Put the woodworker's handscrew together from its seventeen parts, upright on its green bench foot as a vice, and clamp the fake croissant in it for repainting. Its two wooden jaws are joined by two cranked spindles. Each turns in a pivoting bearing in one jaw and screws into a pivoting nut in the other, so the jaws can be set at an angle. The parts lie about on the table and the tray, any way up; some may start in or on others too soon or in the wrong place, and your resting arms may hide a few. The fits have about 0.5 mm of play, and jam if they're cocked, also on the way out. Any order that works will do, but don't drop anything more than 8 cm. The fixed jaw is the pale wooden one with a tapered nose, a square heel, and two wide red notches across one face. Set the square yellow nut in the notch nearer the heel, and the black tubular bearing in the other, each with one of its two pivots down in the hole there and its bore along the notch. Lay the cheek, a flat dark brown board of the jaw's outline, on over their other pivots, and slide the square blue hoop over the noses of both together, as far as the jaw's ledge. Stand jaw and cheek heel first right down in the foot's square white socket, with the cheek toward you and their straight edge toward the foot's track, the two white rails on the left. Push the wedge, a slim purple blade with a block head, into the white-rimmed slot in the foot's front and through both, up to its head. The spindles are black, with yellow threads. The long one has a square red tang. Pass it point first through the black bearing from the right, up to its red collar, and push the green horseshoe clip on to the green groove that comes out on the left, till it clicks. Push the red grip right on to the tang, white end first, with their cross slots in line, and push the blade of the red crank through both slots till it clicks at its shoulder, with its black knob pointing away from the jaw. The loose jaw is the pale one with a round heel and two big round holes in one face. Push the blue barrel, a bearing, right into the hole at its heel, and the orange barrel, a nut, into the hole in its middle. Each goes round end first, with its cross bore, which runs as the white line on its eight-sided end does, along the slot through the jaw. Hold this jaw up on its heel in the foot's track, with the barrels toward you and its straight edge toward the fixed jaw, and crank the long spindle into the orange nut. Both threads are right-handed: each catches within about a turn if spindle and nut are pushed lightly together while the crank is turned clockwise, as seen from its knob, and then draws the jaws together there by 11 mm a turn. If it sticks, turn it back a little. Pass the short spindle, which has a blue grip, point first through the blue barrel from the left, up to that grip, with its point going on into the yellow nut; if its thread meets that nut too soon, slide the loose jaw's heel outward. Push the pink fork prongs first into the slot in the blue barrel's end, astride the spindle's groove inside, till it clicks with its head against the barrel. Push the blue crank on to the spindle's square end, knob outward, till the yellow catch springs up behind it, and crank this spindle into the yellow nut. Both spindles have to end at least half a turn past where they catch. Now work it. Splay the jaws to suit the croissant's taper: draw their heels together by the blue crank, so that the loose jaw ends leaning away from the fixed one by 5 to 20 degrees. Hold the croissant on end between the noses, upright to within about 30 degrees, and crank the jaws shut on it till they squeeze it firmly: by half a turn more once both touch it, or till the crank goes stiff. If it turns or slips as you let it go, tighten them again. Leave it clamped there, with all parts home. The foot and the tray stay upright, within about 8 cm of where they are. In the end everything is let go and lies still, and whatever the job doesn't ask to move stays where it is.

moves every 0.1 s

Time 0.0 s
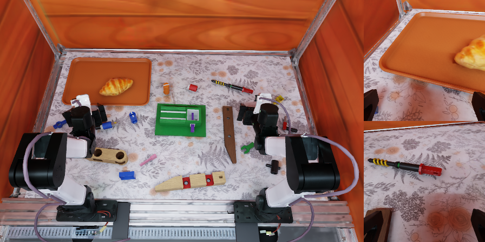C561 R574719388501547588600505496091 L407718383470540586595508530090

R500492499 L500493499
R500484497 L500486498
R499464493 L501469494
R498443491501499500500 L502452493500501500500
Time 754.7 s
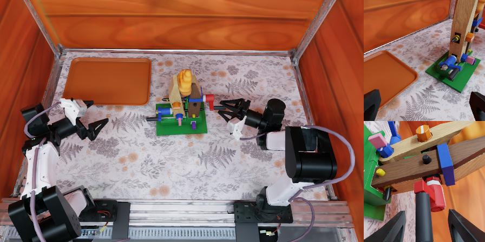C561 R536700374411510544504405531045 L434686360571524566568501426086

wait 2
R505499498
R509499495
R520497490
R528496483
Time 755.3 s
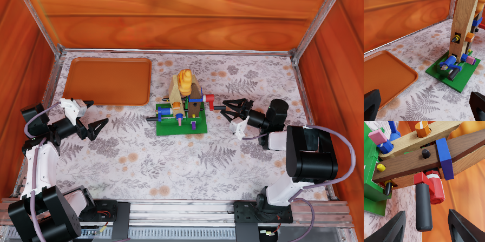C561 R539700374411510545505405531045 L434686360571524566568501426086

R529495479495500501500
R524494475492500503500
R514496476485501507500
R509498478480502510500
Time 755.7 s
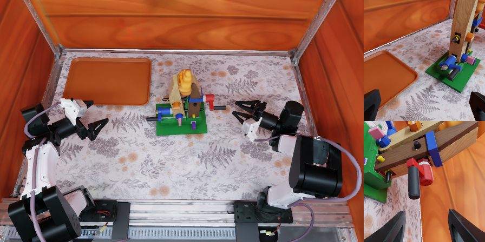C561 R549697371414510549510407536045 L434686360571524566568501426086

R506498481476504513500
R506496484474506514500
R506496485473507515500
R507496486473507515500
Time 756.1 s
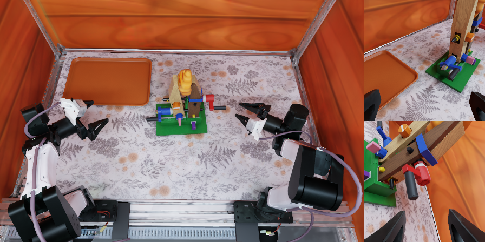C561 R552694368415510552523418552045 L434686360571524566568501426086

R508498487472508515500
R509498488471509515500
R509499488471509515500
R509500489471510515500
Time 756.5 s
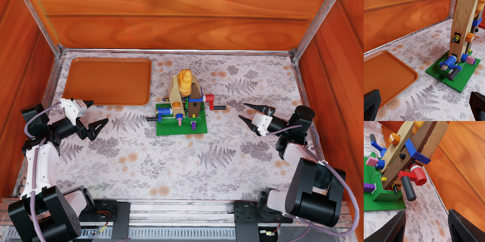C561 R554691366417510555535432565045 L434686360571524566568501426086

R510501490470510515500
R510500491470511514500
R510499491471511514500
R510495493473511514500
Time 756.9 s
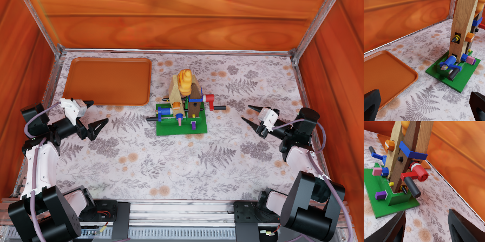C561 R557691363421514559549456576045 L434686360571524566568501426086

R511494493473511514500
R511494493473511514500
R511494493474510513500
R509495492475510512500
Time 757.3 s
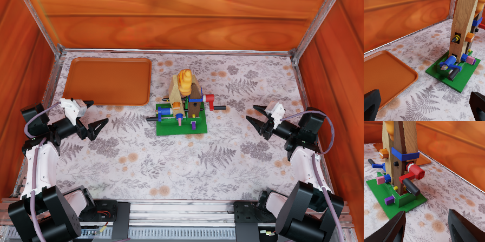C561 R560688362425519563561485577045 L434686360571524566568501426086

R507497492479508510500
R505498492483506508500
R503499493489504505500
R501498494493503502500
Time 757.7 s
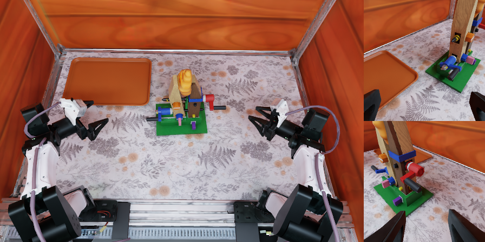C561 R562688361426523564566502575045 L434686360571524566568501426086

R500498495497502501500
R500496496
R500495497
R501495497
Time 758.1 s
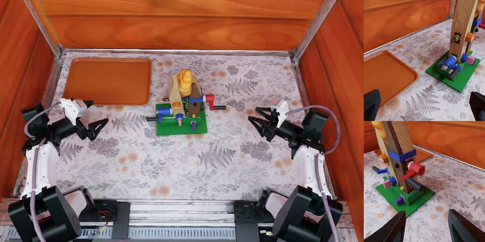C561 R562688360427523564566504575045 L434686360571524566568501426086

R501497498
R501498499
hold
hold
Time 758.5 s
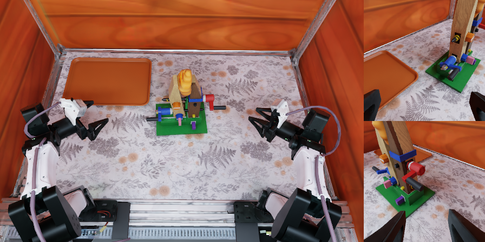C561 R562687360427524564567504574045 L434686360571524566568501426086

hold
hold
hold
hold
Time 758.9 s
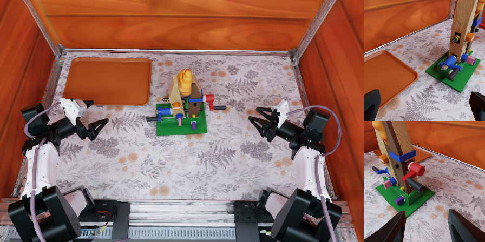C561 R562687360427524564567504574045 L434686360571524566568501426086

hold
hold
hold
hold
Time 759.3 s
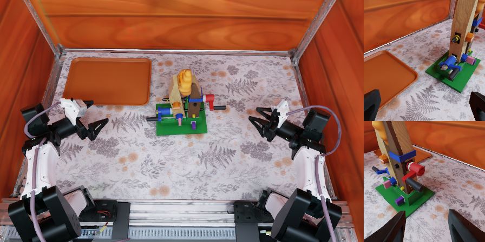C561 R562687360427524564567504574045 L434686360571524566568501426086

hold
hold
hold
hold
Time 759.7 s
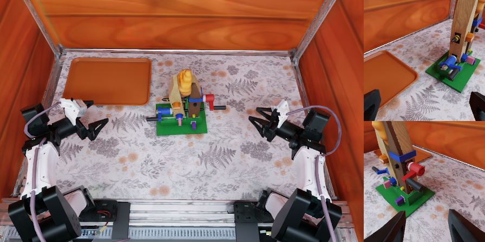C561 R562687360427524564567504574045 L434686360571524566568501426086

done
